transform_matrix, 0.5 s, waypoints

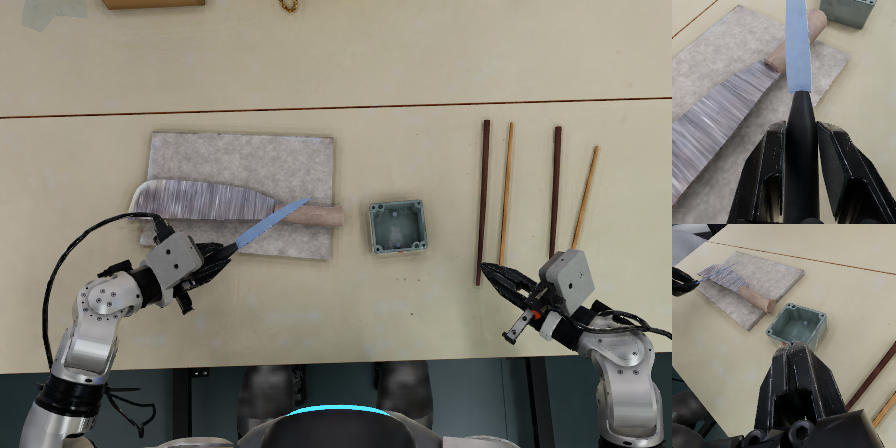R 212 -188 161, 59 68 -42, 75 -66 -2, 0. L 243 162 84, 41 -70 -59, -86 -50 0, 20. Camera 148 4 850, 18 0 -98, -1 -100 0
right matrix: 0.298 0.748 0.593 0.212 0.304 -0.663 0.684 -0.188 0.905 -0.023 -0.425 0.161; gripper: 0.000
left matrix: 0.298 -0.863 0.408 0.243 -0.506 -0.505 -0.699 0.162 0.809 0.002 -0.587 0.084; gripper: 0.020

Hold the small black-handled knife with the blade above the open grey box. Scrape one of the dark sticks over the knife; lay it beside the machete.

right matrix: 0.257 0.788 0.559 0.215 0.311 -0.615 0.724 -0.192 0.915 -0.013 -0.403 0.172
left matrix: 0.362 -0.792 0.491 0.239 -0.459 -0.610 -0.646 0.028 0.811 0.009 -0.585 0.087; gripper: 0.000
